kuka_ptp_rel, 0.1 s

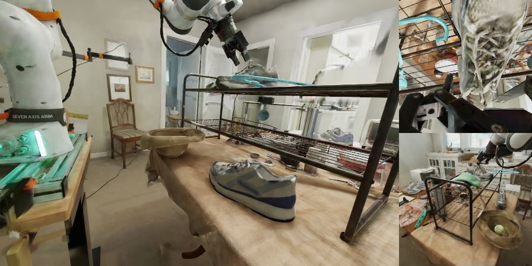R joints -4 0 -7 -122 -16 159 20, 670 -135 422, 57 -20 -80, 31 95 -1, 89. Camera 190 -673 275, 47 86 -21, 88 -47 5

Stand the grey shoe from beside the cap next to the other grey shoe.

PTP_REL {A1 0.00, A2 1.45, A3 -0.13, A4 0.76, A5 0.24, A6 0.67, A7 -0.16}
GRIP(88.8)
